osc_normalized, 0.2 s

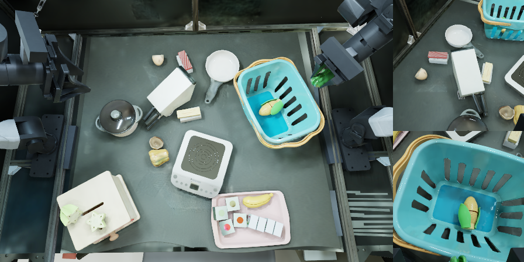R 126 -329 176, -26 47 -84, 83 55 5, 31. L 96 272 252, 35 -72 -60, -90 -43 0, 47. Camera -184 0 768, 28 1 -96, -2 -100 -1

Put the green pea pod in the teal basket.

[-0.003, -0.001, 0.000, 0.005, 0.003, 0.000, 0.46, 0.000, 0.000, 0.000, 0.000, 0.000, 0.000, -0.27]
